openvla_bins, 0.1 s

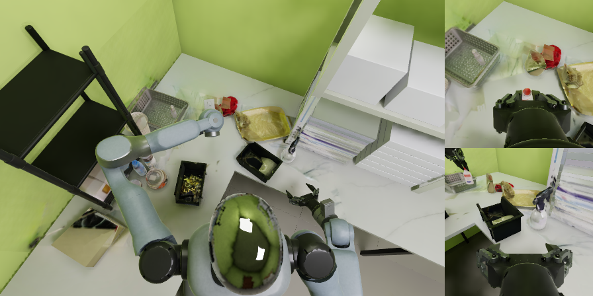R 348 184 1126, -27 -42 87, 95 -28 16, 103. L -60 -124 1193, -6 -7 100, 99 -9 5, 24. Camera 1205, 1 -43 -90

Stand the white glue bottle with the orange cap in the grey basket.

128 128 128 128 128 128 255 115 123 131 128 125 121 0
